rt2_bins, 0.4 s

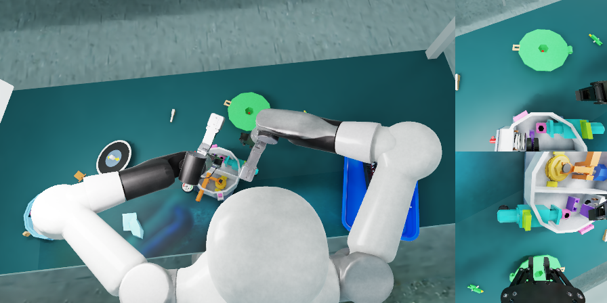R 451 -46 160, 20 20 -96, 37 89 26, 18. L 422 77 144, 44 -22 -87, -45 -89 0, 3. Camera 8 51 1260, 36 -2 -93, -9 -100 -1

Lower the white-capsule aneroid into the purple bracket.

0 128 128 128 128 128 128 190 128 128 120 128 128 130 255
